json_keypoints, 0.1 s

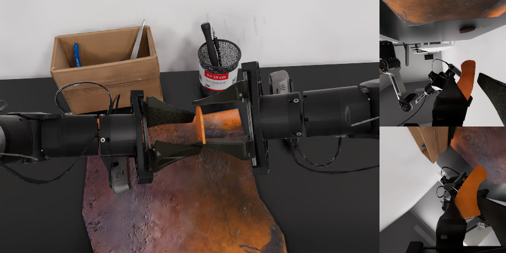R 336 6 200, 19 93 -30, -70 -9 -71, 48. L 348 28 162, 14 -97 -20, 99 13 10, 50. Camera 40 30 575, 61 -1 -79, -4 -100 -2
{"right": {"points": [313.8, -106.4, 236.1, 360.2, 8.6, 223.6, 312.7, 2.6, 175.6]}, "left": {"points": [330.4, 144.0, 186.9, 382.4, 32.2, 165.7, 312.8, 23.3, 159.0]}}

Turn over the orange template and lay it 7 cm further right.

{"right": {"points": [311.4, -105.9, 237.7, 339.7, 8.2, 210.7, 323.5, 6.0, 194.3]}, "left": {"points": [331.0, 144.8, 185.2, 383.0, 33.2, 162.9, 312.7, 24.4, 156.3]}}
